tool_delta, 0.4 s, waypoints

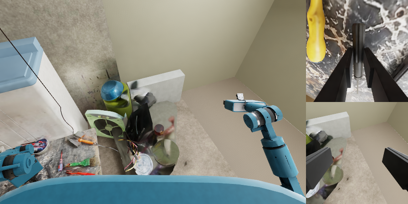R 435 613 532, 4 66 75, 100 -2 -4, 72. L -756 1011 233, -10 98 -18, 52 20 83, 15. Base. Camera 1046, -1 75 66, 100 1 0

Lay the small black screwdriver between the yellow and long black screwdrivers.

R501500499500500500500 L502501505500500500485 B500500500
